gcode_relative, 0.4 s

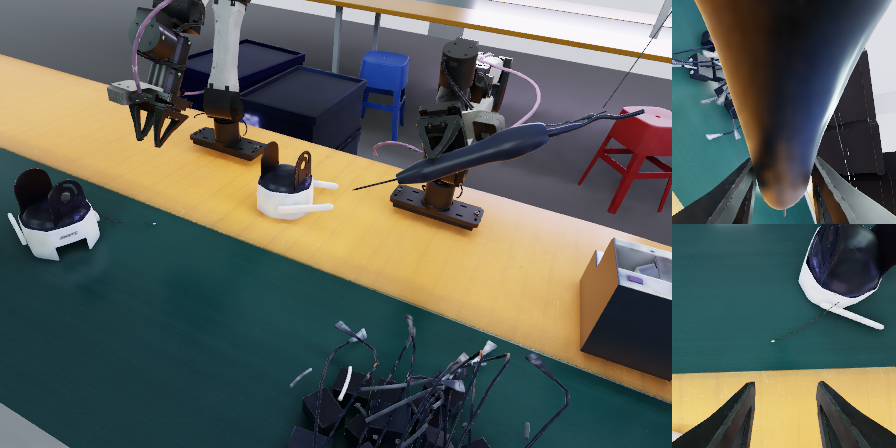R 293 -230 175, 50 -4 -86, -3 -100 2, 40. L 233 302 249, 96 14 -26, 29 -31 91, 35. Camera 881 421 580, -75 -32 -58, -44 90 7

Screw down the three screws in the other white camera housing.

T1 G91 G1 X44.8 Y-32.1 Z0.1 A0.4 B-0.1 C-0.1 S39.7
T2 G91 G1 X0.0 Y0.0 Z0.0 A0.0 B0.0 C0.0 S0.0
